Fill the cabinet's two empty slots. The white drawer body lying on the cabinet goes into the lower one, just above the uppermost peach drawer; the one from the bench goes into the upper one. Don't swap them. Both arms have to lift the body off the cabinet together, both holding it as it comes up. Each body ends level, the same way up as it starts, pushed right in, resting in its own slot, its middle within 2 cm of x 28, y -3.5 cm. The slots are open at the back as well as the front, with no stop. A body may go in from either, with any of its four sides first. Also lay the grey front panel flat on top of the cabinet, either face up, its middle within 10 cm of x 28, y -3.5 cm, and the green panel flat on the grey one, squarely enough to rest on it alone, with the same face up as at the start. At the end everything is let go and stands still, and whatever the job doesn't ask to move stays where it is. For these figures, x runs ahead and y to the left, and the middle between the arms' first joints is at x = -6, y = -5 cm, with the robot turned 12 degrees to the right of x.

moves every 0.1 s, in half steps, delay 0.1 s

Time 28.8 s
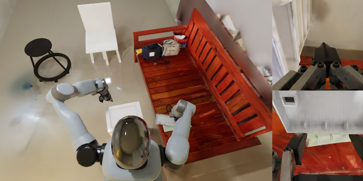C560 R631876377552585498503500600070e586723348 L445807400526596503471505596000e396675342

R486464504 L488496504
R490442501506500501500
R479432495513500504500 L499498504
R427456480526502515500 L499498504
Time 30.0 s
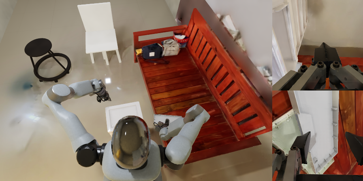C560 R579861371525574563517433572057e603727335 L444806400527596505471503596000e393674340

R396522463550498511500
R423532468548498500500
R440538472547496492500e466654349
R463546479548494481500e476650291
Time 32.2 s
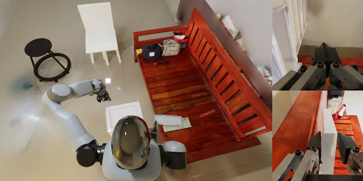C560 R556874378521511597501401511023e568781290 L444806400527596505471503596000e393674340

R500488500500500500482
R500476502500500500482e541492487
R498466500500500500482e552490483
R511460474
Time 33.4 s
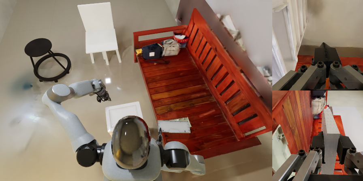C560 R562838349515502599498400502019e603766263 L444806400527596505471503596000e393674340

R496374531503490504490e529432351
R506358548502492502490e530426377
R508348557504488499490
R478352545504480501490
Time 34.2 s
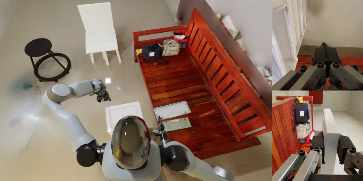C560 R549788361485501599498400501019e624737246 L444806400527596505471503596000e393674340

R407420470500456502490
R403458452498452500490e522450517
R398476443500450502490e511472507
R407496438500452500490
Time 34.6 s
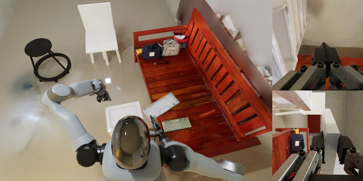C560 R528774353453501588499400500019e632724253 L444806400527596505471503596000e393674340

R405498436502450500490
R418502442500448500490
R431506451500450498490
R449508462502450498490
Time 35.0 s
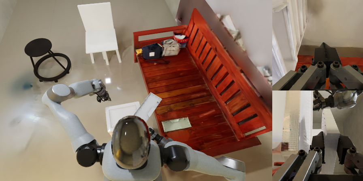C560 R506774338420500560499400500019e633724257 L444806400527596505471503596000e393674340

R457508467500450500490
R467512476502450498490
R467512476502450500490
R476516485502462500490
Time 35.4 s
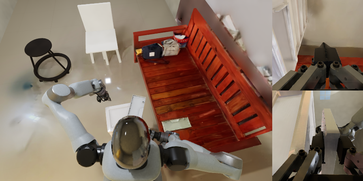C560 R497775330404501530499400500019e632728262 L444806400527596505471503596000e393674340

R481520490502472500490
R489528495502484500490
R497532506
R501522504
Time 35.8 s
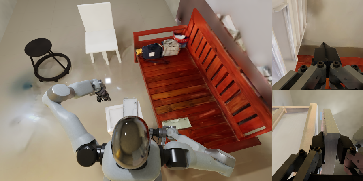C560 R494780328401501512499400498019e629736265 L444806400527596505471503596000e393674340

R500506502
hold
hold
R500498500498500500527
R500498500498500500527
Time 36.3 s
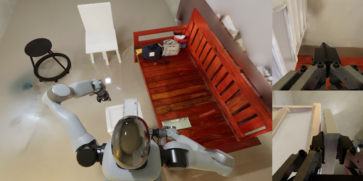C560 R494782328401501512499400499020e629737265 L444806400527596505471503596000e393674340

R534500497500500500523
R568502493500500500507
R587522502497510492500
R590532512494518489500e531416502
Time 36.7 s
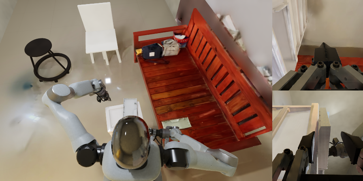C560 R502781328401500513500400499044e631730265 L444806400527596505471503596000e393674340

R601552529489534481500e529406502
R607572544486548474500
R606580540484552472500
R606574540484552472500
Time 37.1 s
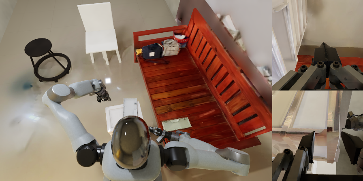C560 R527794338413518545485402510045e637712266 L444806400527596505471503596000e393674340

R606576540482552472500
R604574541482550472500
R604574541484552474500
R605572543484552474500
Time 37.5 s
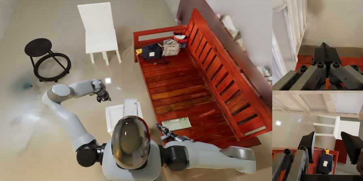C560 R548808348438538569473407527045e638705267 L444806400527596505471503596000e393674340

R602574541482550474500
R603570543482546472500
R605566545480540472500
R607564546478536475500
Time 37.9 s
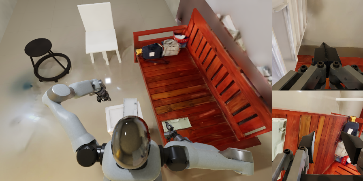C560 R574826357478560577468421552045e637710265 L444806400527596505471503596000e393674340

R613566545476532473507e489548481
R615566543472528473507e488556485
R620564540470524474509
R621562542468520474506
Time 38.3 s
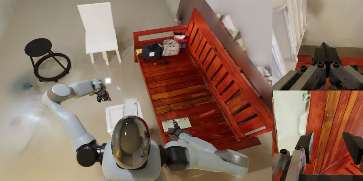C560 R595839363503575566467438571051e635719264 L444806400527596505471503596000e393674340

R621564542466518474508
R622566540466520474506
R624566540466520474508e460594548
R622568538466520474505e450594563
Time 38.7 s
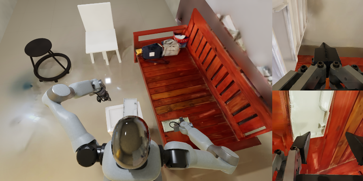C560 R619853370526586544468465588060e630734270 L444806400527596505471503596000e393674340

R626568536466522474507
R626568534464522474505
R602556525471518478506
R581540517480514483500
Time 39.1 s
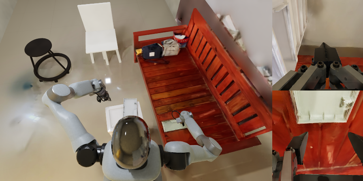C560 R644868378547587516477495597068e618751287 L444806400527596505471503596000e393674340

R546524500489508491500
R520508495496504497500
R505502493
hold
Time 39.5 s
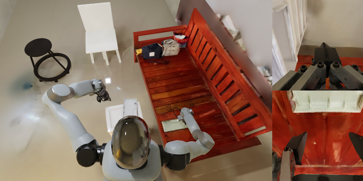C560 R650870379551585510480500598070e613754295 L444806400527596505471503596000e393674340

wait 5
R504522499
R510544501
R507552495
R505546493
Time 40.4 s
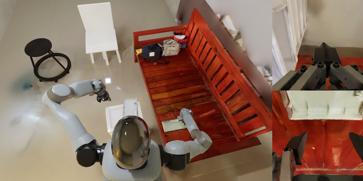C560 R651876379551586510480500598070e610756297 L444806400527596505471503596000e393674340

R474524489
R446506485
R428502487
R424502488
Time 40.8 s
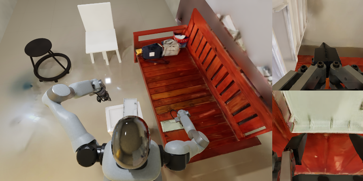C560 R643880376552585509481501598070e607759297 L444806400527596505471503596000e393674340

R423502486
R421504486
R453484492
R484464500
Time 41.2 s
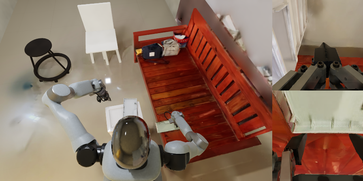C560 R630880374551585509480501598070e607760294 L444806400527596505471503596000e393674340

R494442499506502503500
R479436491513504508500
R432458473529506518496
R394478462542510525500
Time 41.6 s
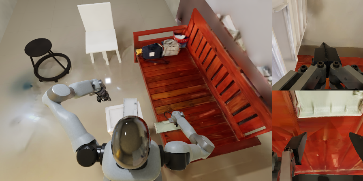C560 R625868372547587518484488598069e613757283 L444806400527596505471503596000e393674340

R369494443546512530493e498514361
R368494445551512532495e471526346
R373494440551514532493
R375496438549516532495
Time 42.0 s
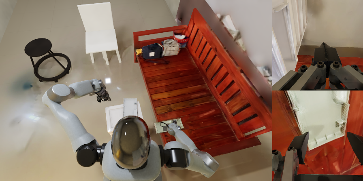C560 R602867364532584543496456590063e611758260 L444806400527596505471503596000e393674340

R379496439548516530493e393530345
R383500437546514528495e365528349
R401510437545512522494
R420518442546510514500
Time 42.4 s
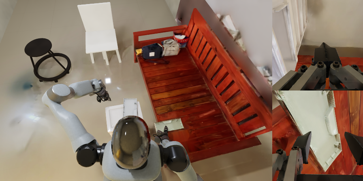C560 R575865354520568570515427566055e591764232 L444806400527596505471503596000e393674340

R434534444543504504500
R444548445540500497500
R466558454540496485500
R476566459541494474500
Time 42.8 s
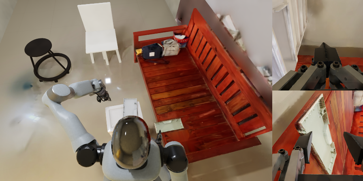C560 R561867347520538590517408535053e571769226 L444806400527596505471503596000e393674340

R490566467529496476500
R494560473520496481500
R504536483509498489500e479528569
R507524489e503508524
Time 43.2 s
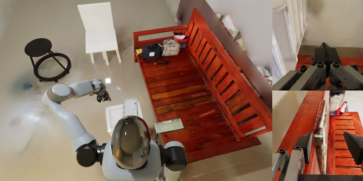C560 R558875342521514597504401513053e557779242 L444806400527596505471503596000e393674340

R501506494
hold
R506500499
R504500499
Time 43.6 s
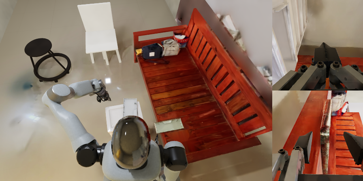C560 R558877341520514597502401514053e557780245 L444806400527596505471503596000e393674340

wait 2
R507502519500500500493
R509506539500500500493
R511506553500500500490
R511506551500502500494
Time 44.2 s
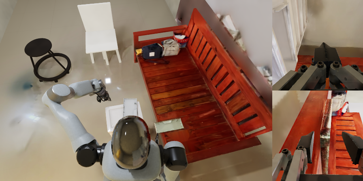C560 R559878346520514597502401514046e557781248 L444806400527596505471503596000e393674340

R510506547500502500492
R508508547500500500494e508508543
R504504528500500500460e514504526
R499498510500498498462
